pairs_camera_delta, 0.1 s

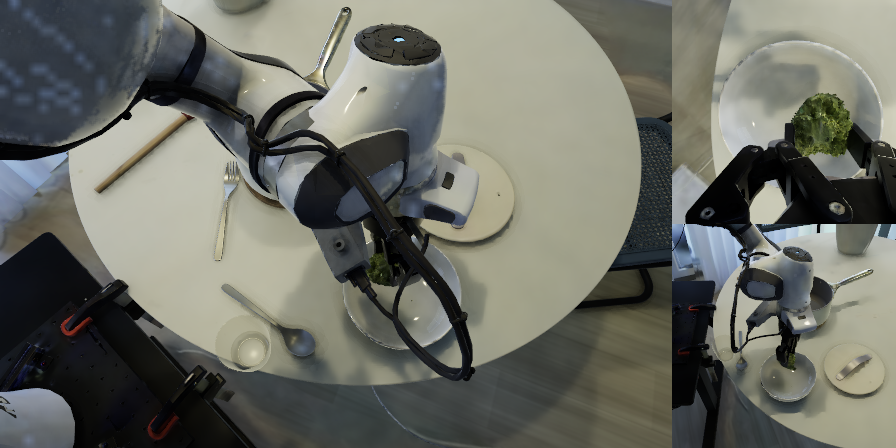R 77 58 613, 8 59 81, -36 -73 57, 45. Camera 671, 0 -46 -89

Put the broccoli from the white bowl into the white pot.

position x=-12 y=-1 z=-6 rotation rx=-0.1 ry=-0.9 rz=+0.9 grip=-1
